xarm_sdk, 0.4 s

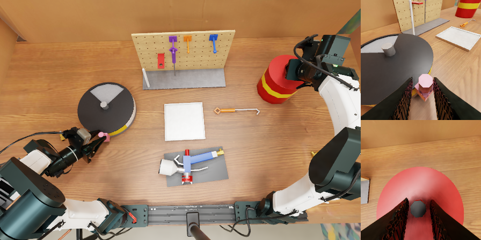R 480 -379 161, 63 -7 -78, -12 -99 0, 34. L 274 324 74, 67 -62 -41, -69 -73 -1, 32. Camera 68 26 801, 34 0 -94, -3 -100 -1
right.set_servo_cartesian([479.7, -379.3, 160.9, -180.0, -39.1, -6.7])
right.set_gripper_position(297)
left.set_servo_cartesian([274.1, 324.5, 74.2, -178.7, -65.8, -44.5])
left.set_gripper_position(284)

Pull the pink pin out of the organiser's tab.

right.set_servo_cartesian([483.4, -376.4, 154.8, -179.5, -39.2, -6.7])
right.set_gripper_position(291)
left.set_servo_cartesian([275.6, 318.3, 74.1, -181.9, -66.1, -41.8])
left.set_gripper_position(278)
